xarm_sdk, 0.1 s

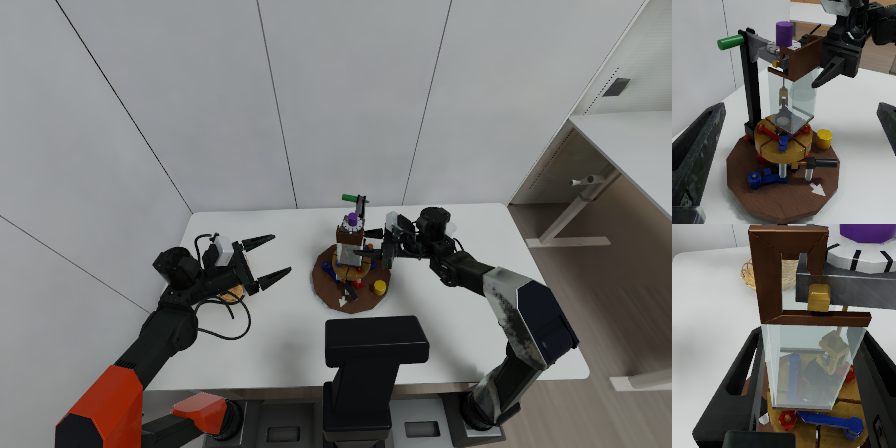R 329 -35 234, 21 97 -15, 98 -21 0, 47. L 256 147 313, 45 -89 -3, -89 -45 1, 89. Camera -75 21 831, 62 0 -79, -3 -100 -2
right.set_servo_cartesian([328.8, -35.2, 234.0, 179.7, -81.5, 78.2])
right.set_gripper_position(433)
left.set_servo_cartesian([256.4, 147.1, 313.5, 156.5, -88.0, -39.8])
left.set_gripper_position(827)

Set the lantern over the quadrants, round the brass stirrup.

right.set_servo_cartesian([330.9, -36.2, 233.1, 176.5, -81.5, 81.4])
right.set_gripper_position(15)
left.set_servo_cartesian([256.4, 147.1, 313.4, 155.4, -88.0, -38.6])
left.set_gripper_position(833)
